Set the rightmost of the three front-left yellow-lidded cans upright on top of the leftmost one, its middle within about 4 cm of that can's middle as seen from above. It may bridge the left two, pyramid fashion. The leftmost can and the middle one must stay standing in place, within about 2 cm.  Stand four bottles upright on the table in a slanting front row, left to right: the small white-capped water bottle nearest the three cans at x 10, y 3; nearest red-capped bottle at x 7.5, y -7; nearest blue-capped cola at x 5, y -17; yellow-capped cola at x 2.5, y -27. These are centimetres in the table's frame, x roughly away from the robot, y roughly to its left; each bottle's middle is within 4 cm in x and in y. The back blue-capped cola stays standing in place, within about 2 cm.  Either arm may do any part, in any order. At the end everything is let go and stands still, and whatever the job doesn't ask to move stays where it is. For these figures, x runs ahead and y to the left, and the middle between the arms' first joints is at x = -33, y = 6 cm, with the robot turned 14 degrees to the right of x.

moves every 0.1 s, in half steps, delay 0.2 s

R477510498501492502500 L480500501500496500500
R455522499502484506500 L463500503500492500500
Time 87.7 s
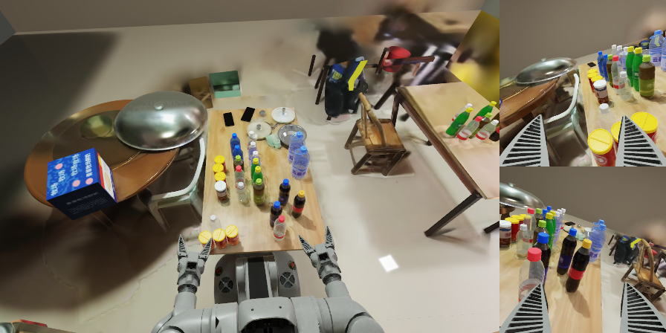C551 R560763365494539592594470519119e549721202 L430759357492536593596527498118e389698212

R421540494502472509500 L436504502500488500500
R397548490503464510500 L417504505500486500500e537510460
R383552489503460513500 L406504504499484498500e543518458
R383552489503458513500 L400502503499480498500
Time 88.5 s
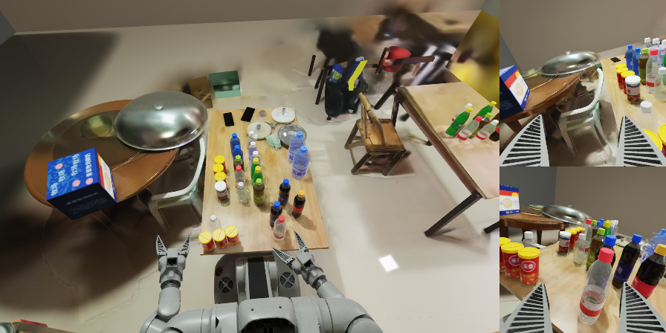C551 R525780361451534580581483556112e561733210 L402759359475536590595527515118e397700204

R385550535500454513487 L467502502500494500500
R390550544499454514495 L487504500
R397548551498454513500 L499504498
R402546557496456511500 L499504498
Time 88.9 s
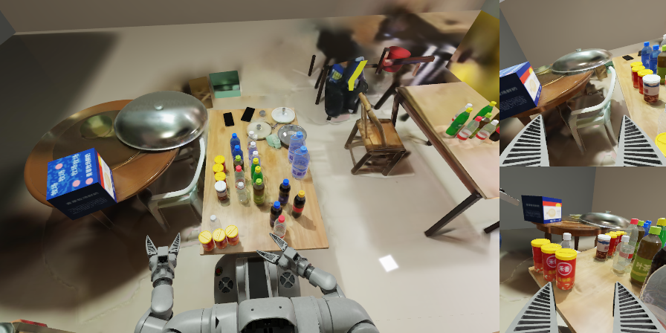C551 R501793364425529559560493580092e568749229 L393758359470535589594528521118e400704203

R425532553498466507500 L500504500
R448520547500474506500 L502504499e512512495
R472508526501486504500 Le513512494
R492498515
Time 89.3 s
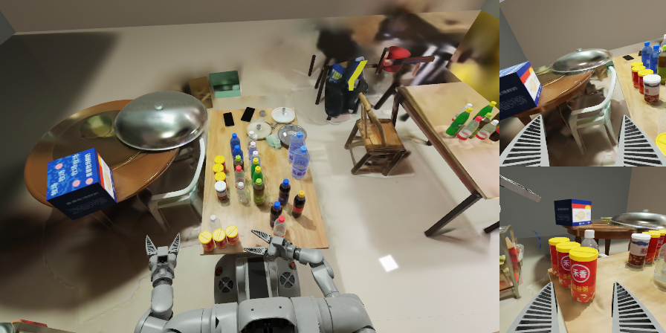C551 R483802371410525535536500593090e569761257 L393759359470536588594527521118e400704203

R496494501 L501496502
R496496498
R496498498
R496498498
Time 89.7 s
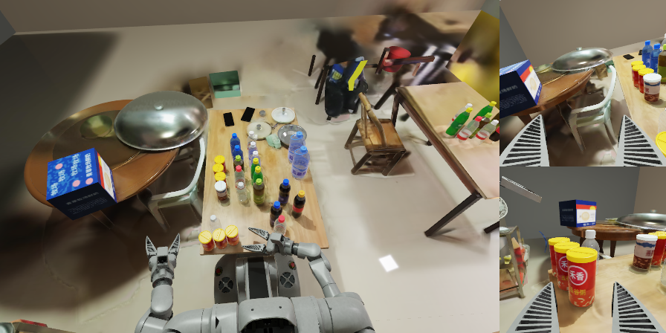C551 R482803374408524532533499594090e568762264 L392759359470536588594527521118e401705202

R496498498
hold
hold
hold
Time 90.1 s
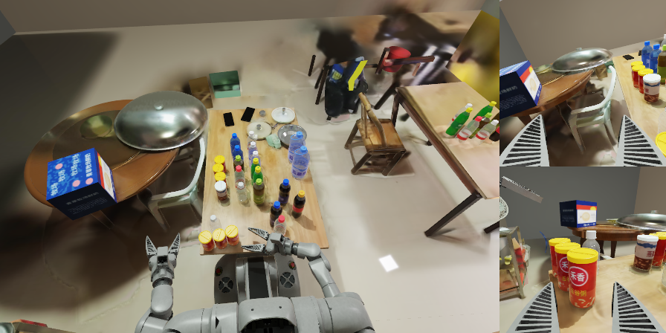C551 R481803374408524532533499595090e568762264 L392759359470536588594527521118e401706202

hold
R485502504
R472504508
R455512515
R442516521
R435516526499502498494
R437514528499502498494
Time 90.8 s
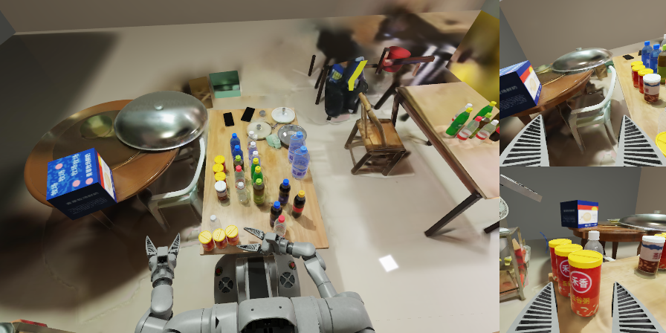C551 R474804375408523531532500595090e565763266 L392759359470536588594527521118e401706202

R451514523499500498491
R464512520500500500495
R482508513502502499493
R495502507
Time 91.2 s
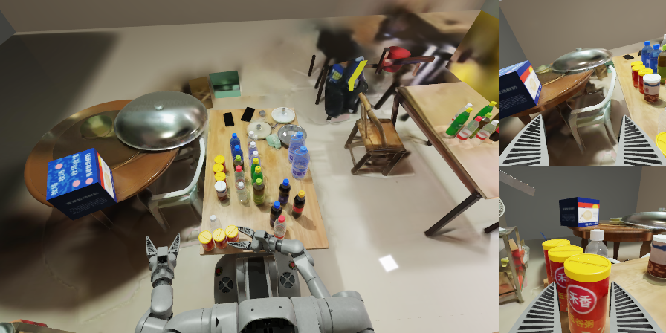C551 R462806379408524531532500595080e558763271 L392759359470536588594527521118e401706202

R501502502500500500488
R503504500500500500488
R503504500499500498488
R503504500499500498494
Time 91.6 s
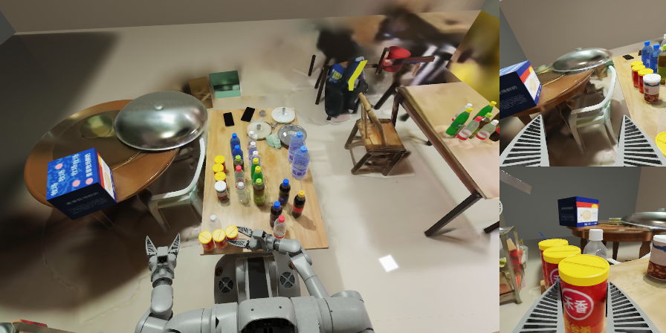C551 R461807380408524532532500595070e557763272 L392759359470536588594527521118e401706202

R504504499499500498494
R504502499500500500494
R506482500500500500504
R507462502
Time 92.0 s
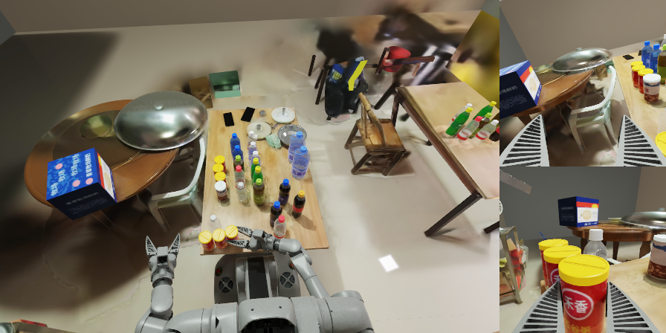C551 R461807380408524531532500595070e557763272 L392759359470536588594527521118e401706202

R510448505
R510446505
R507466502
R504486502
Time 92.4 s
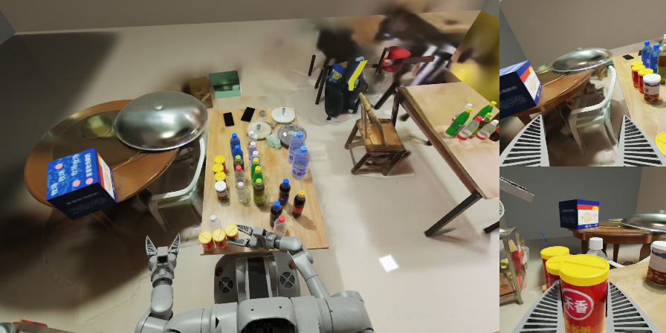C551 R461800380408524531532500595070e558763271 L392759359470536588594527521118e401706202

R504496502
R504496505
R504496505
R504496505
R503496503
hold
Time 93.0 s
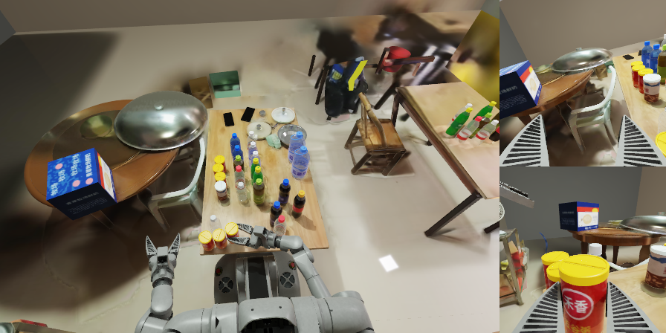C551 R462797380408524531532500595070e558763270 L392759359470536588594527521118e401706202

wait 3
R504482502
R508464506
R513434510
R519416513500496500500
